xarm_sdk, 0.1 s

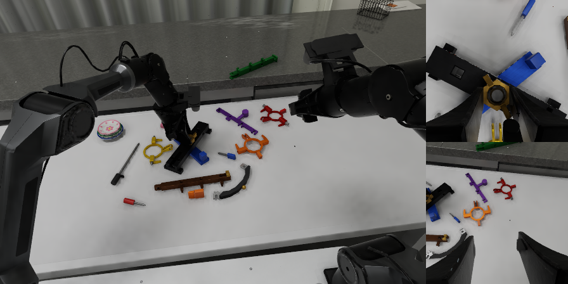R 248 -247 245, 69 10 -71, 16 -99 3, 45. L 408 7 49, -4 -37 -93, -100 6 2, 30. Camera -172 -31 582, 72 -4 -70, -9 -99 -4
right.set_servo_cartesian([247.6, -246.5, 244.6, 177.9, -44.3, 11.0])
right.set_gripper_position(384)
left.set_servo_cartesian([408.3, 7.3, 49.2, 179.1, -21.9, -93.3])
left.set_gripper_position(254)

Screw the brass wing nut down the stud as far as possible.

right.set_servo_cartesian([247.4, -246.6, 244.4, 178.0, -44.3, 10.9])
right.set_gripper_position(381)
left.set_servo_cartesian([408.3, 7.4, 48.7, 179.1, -21.9, -93.3])
left.set_gripper_position(366)
